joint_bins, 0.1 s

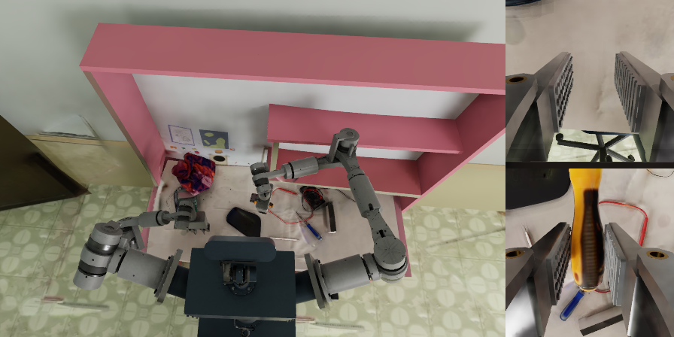R joints -8 89 21 -99 67 101 30, 312 -70 222, 22 -6 -97, 95 -23 23, 22. L joints 55 91 -37 -120 -40 117 -95, 228 214 85, 1 0 -100, 4 -100 0, 29. Camera -163 -26 1438, 47 1 -89, 3 -100 0

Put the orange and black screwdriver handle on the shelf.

127 111 130 120 133 127 121 39 128 128 128 128 128 128 128 94
